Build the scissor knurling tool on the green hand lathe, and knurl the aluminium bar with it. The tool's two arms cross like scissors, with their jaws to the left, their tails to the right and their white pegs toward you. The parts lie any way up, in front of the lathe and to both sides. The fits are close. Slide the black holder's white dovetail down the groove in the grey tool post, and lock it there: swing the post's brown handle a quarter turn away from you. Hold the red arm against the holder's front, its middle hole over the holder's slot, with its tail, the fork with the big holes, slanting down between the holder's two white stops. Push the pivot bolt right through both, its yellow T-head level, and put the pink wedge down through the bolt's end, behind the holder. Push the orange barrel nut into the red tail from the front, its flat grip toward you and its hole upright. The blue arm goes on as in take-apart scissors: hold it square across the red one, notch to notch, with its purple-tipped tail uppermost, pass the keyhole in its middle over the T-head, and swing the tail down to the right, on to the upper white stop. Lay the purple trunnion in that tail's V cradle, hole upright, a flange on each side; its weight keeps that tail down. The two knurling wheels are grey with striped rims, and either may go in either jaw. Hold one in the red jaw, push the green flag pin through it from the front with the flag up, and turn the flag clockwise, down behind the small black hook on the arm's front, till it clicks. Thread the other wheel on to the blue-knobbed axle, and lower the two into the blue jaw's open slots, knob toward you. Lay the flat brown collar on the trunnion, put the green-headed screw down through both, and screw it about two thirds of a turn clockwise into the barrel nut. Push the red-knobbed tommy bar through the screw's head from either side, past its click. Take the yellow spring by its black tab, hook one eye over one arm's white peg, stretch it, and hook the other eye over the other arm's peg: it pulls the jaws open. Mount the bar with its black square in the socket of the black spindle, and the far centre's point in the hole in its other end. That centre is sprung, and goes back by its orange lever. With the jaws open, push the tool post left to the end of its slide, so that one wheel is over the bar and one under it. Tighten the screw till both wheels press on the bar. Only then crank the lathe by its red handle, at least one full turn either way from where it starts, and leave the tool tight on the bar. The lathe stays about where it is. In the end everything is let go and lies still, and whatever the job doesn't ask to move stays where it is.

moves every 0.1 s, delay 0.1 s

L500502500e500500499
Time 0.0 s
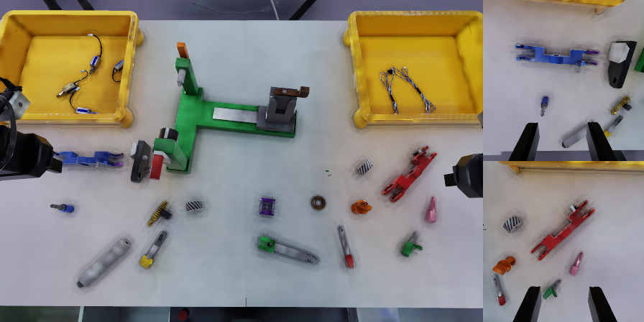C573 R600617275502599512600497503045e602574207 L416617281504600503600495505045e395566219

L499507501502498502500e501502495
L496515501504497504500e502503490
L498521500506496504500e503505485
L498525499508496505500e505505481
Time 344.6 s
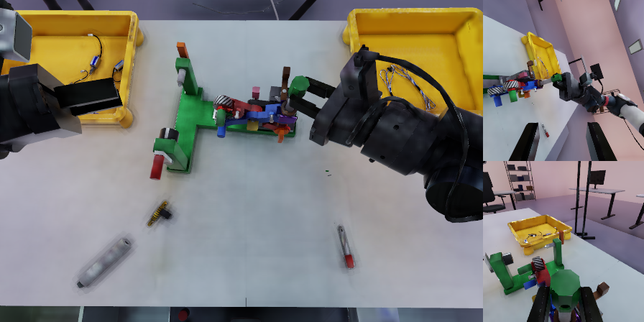C573 R524598309421522558559501580026e617546240 L468573293591522536534411469045e383546212

R499502501
R500502501
R500502500
R500502500
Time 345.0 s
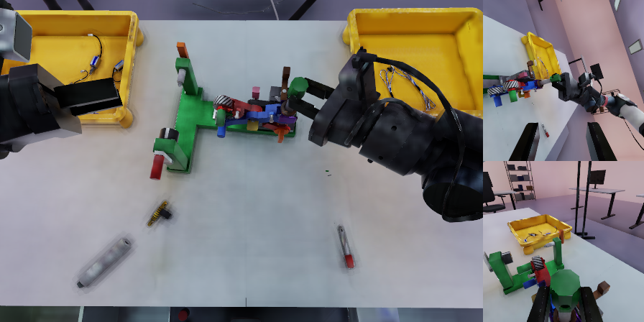C573 R524599309421522558559501580026e617547241 L468573293591522536534411469045e383546212

R500503500
R499502500
R499502500
R500503501
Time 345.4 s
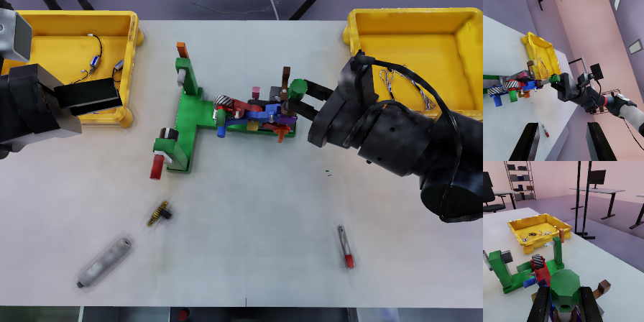C573 R524600309421522558559501580026e616548241 L468573293591522536534411469045e383546212

R500503500
R500502500
R499502500
R499502500
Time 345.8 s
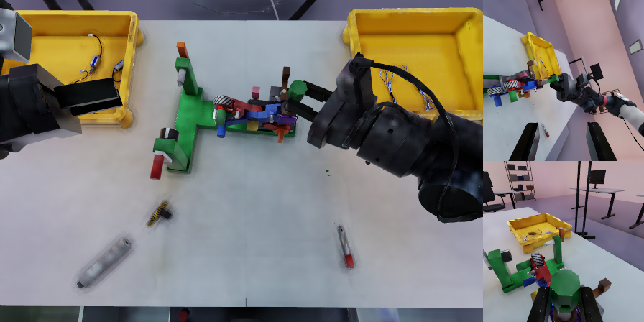C573 R524601309421522558559501580026e616548241 L468573293591522536534411469045e383546212

R500502500
R500502500
R500502501
R499502501
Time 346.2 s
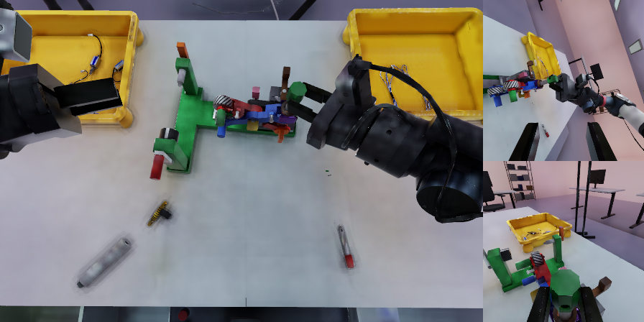C573 R524602309421522558559501580026e616549241 L468573293591522536534411469045e383546212

R499502500
R500502500
R500503500
R500503500
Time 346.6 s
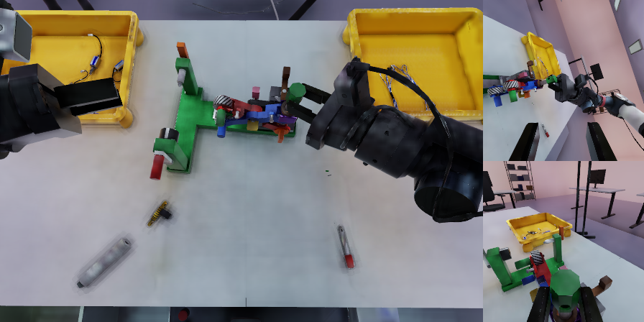C573 R524603309421522558559501580026e615549241 L468573293591522536534411469045e383546212

R499502500
R499502500
R500502500
R500502500
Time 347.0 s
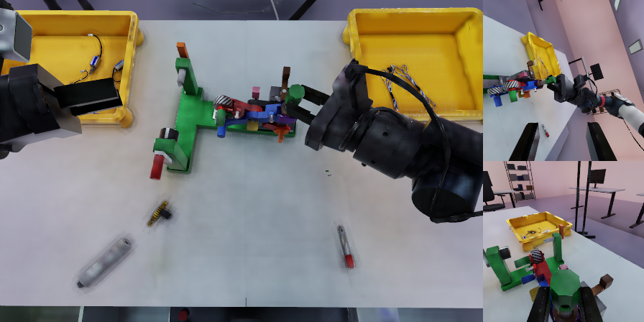C573 R524604309421522558559501580026e615550242 L468573293591522536534411469045e383546212

R499502501
R499502501
R500502500
R500502500
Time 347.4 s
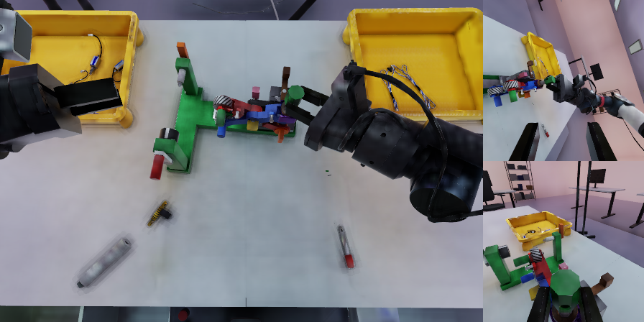C573 R524605309421522558559501580026e615550242 L468573293591522536534411469045e383546212

R500503500
R499502500
R499502500
R500502500
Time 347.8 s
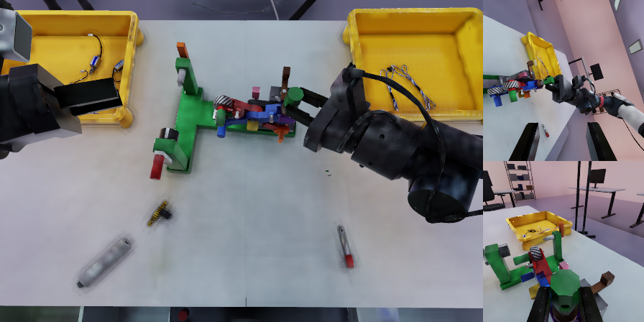C573 R524606309421522558559501580026e614551242 L468573293591522536534411469045e383546212

R500503500
R500503501
R499502501
R499503500499500499490
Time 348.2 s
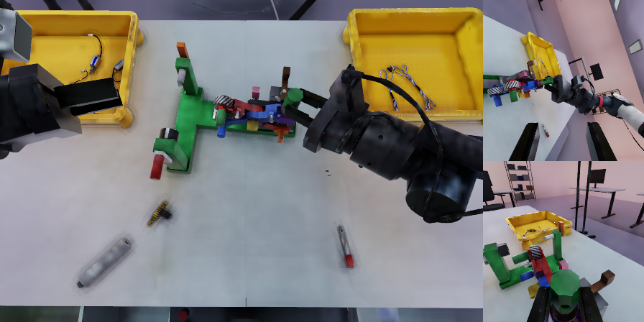C573 R524607309421521558559501580026e614551242 L468573293591522536534411469045e383546212

R500500500500500500490
hold
hold
hold
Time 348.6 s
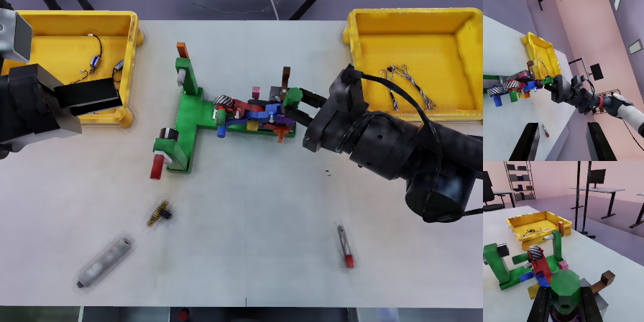C573 R524606309421521558560501580026e614551242 L468573293591522536534411469045e383546212

hold
R500501500500500500516
R500501500500500500516
R500500500500500500513
hold
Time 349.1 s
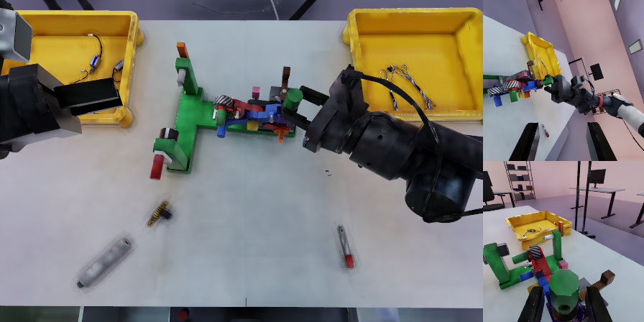C573 R524607309421521558559501580040e614551242 L468573293591522536534411469045e383546212

hold
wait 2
R508479494
R517458487
R514473492
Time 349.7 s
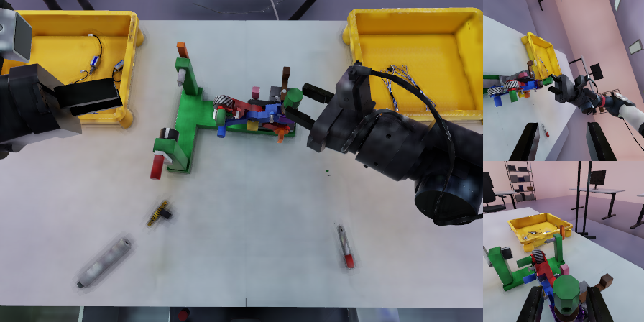C573 R527597307421521558559501581040e616547241 L468573293591522536534411469045e383546212

R505495498
hold
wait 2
R499501500499500499500e500499500
R497499504500499497500e499499502
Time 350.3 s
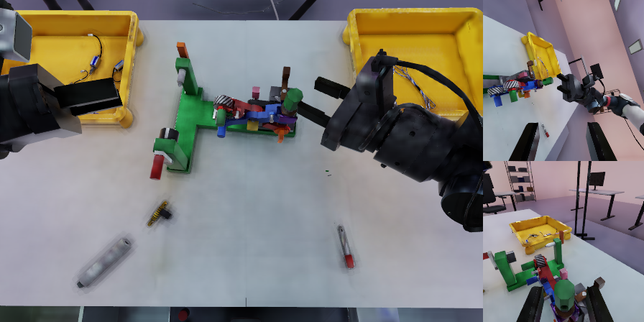C573 R528597306421522558559501580040e619542239 L468573293591522536534411469045e383546212

R493495509501497495500e498498506
R490491513501496493500e497496510
R487488515501495492500e496496512
R485485517502494491500e495495514
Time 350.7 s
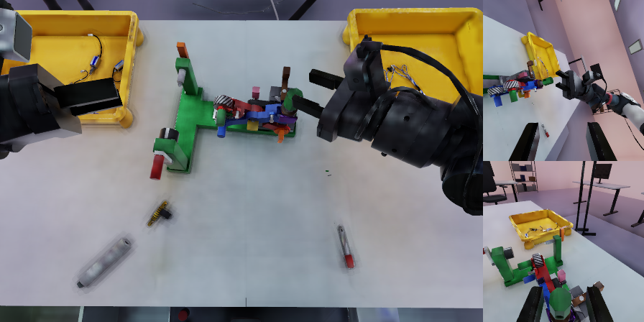C573 R525595310421529554556496583040e618541242 L468573293591522536534411469045e383546212

R485482517503493489500e494494515
R485479516503493488500e494492516
R487476515503493487500e493493515
R487475512502493488500e493492515
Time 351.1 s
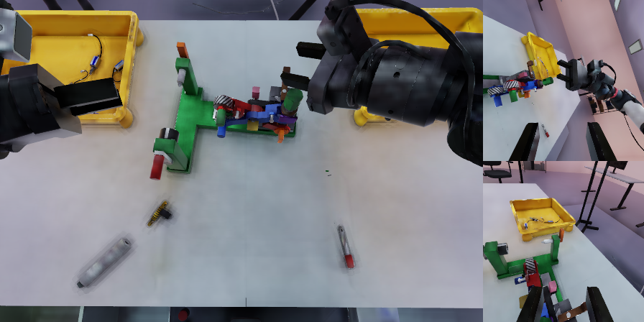C573 R520589316423541548546485588040e616538248 L468573293591522536534411469045e383546212

R489473510503493487500e493490516
R491473507503493487500e493489515
R493472505503494489500e493489513
R496475502502494490500e494490511
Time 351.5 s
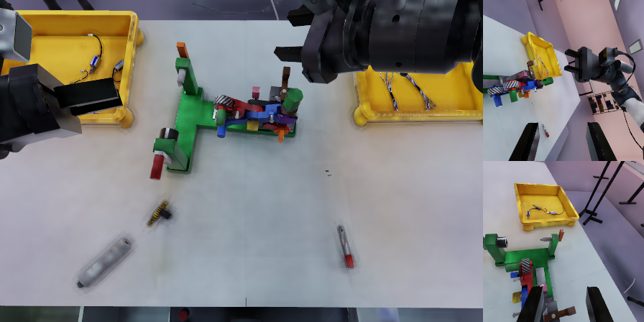C573 R517579320428555542534475591040e613535254 L468573293591522536534411469045e383546212

R497477500502495490500e495491510
R498481500502496492500e495492508
R498485499502496495500e497494506
R499491499501498497500e498496503
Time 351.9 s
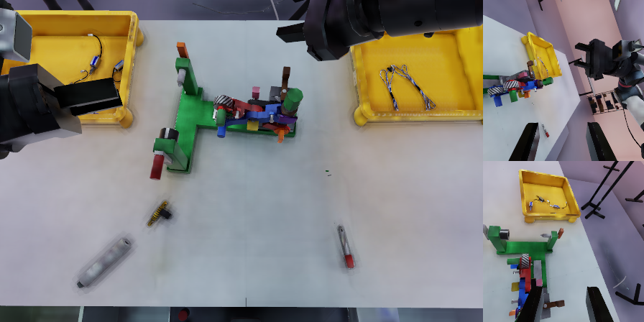C573 R516571320433563539524469592040e612531257 L468573293591522536534411469045e383546212

R499496500e499498502
R499498499
hold
hold
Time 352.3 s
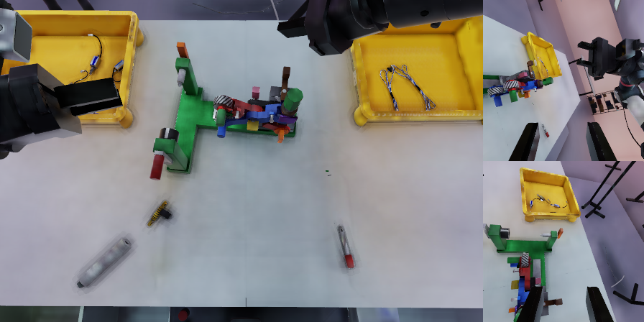C573 R516569320434564539523468592040e611530258 L468573293591522536534411469045e383546212

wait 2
R500503499500499498500e499500502
R500511498497499495500e495502506
R500521497494498491500e489505511
R501529496493496486500e484506516
R502533493491495483500e479506519
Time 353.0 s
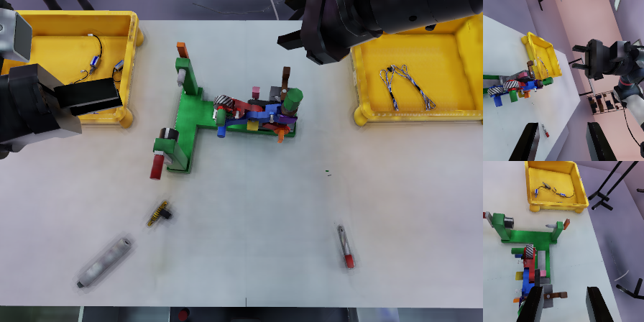C573 R517576319441573533517471594040e608531261 L468573293591522536534411469045e383546212

R503534490490494481500e475506521
R505532487490493479500e472504521
R508528486490492477500e470502521
R510522486491492477500e470501519
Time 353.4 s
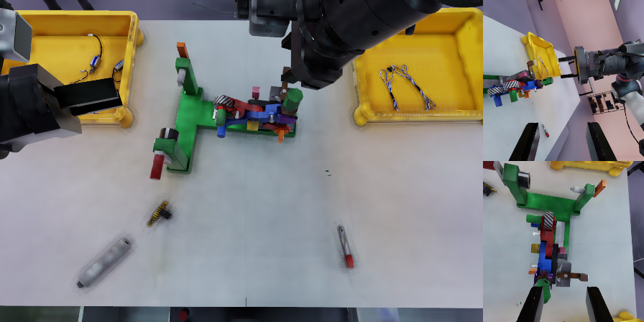C573 R521592313468594513499485599040e596533270 L468573293591522536534411469045e383546212

R511515487492493479500e472500516
R510509490494494482500e476498513
R508504493496495487500e481498509
R505502496498497492500e489499505
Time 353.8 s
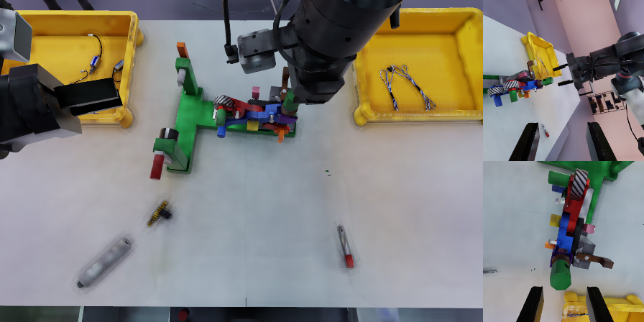C573 R525597309492600503488496599040e587533275 L468573293591522536534411469045e383546212

R502501499499499497500e495500502
hold
hold
hold
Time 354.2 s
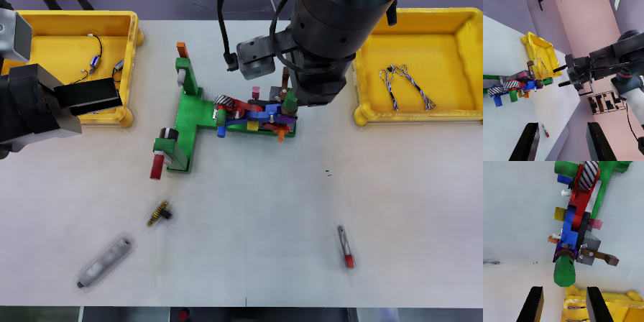C573 R526597308496600501486498599040e585533276 L468573293591522536534411469045e383546212

hold
R499503500
R499506500
R500508500
R500508499500499500500
R500506499
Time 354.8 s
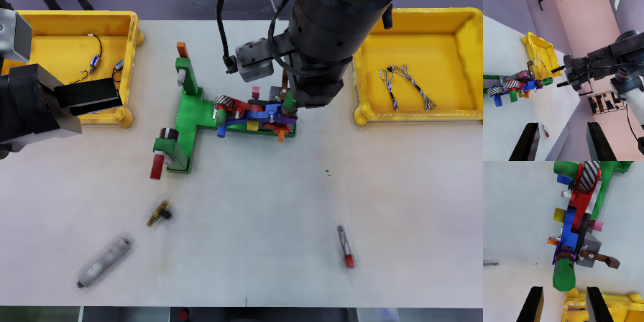C573 R526599308496600501486498599040e585534276 L468573293591522536534411469045e383546212

R500506500
R500506500
R500506499
R500505500
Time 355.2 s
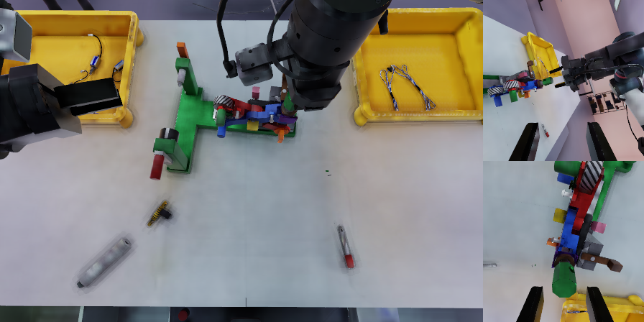C573 R526601308496600501485498599040e584535276 L468573293591522536534411469045e383546212

R500505500
R500504500
R500504499
R501504500
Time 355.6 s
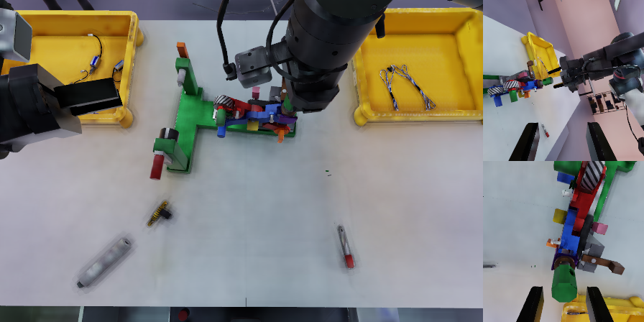C573 R525602308496600501485498599040e584536276 L468573293591522536534411469045e383546212

R501504500
R500504500
R500504499
R500504499
